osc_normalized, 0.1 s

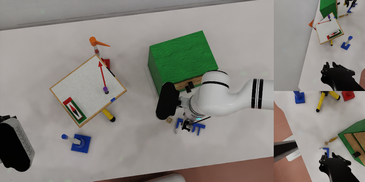R 278 -171 52, 0 1 -100, 88 -48 0, 26. L 341 293 231, 52 -7 -85, -85 -14 -51, 22. Camera 171 13 935, 25 -6 -97, -23 -97 0

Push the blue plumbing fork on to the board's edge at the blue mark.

[0.000, 0.000, 0.000, 0.000, 0.000, 0.000, 0.12, 0.000, 0.000, 0.000, 0.000, 0.000, 0.000, 0.31]
